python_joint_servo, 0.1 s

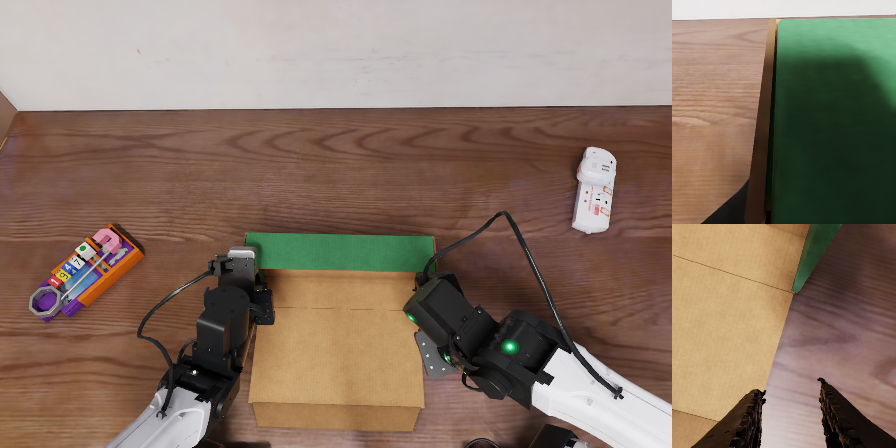R joints 48 64 43 -51 13 26, 187 -113 112, 37 5 -93, 30 -95 7, 31. L joints -21 60 10 23 -13 -9, 304 189 105, 90 -5 -43, -5 -100 1, 9. Camera -13 41 818, 50 1 -87, 0 -100 -1
right.servo_j([0.835, 1.108, 0.753, -0.893, 0.227, 0.460])
right.gripper.move(0.031)
left.servo_j([-0.365, 1.056, 0.176, 0.410, -0.232, -0.152])
left.gripper.move(0.009)

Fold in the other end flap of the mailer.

right.servo_j([0.789, 1.220, 0.794, -0.955, 0.049, 0.328])
right.gripper.move(0.032)
left.servo_j([-0.350, 1.073, 0.188, 0.402, -0.227, -0.129])
left.gripper.move(0.000)
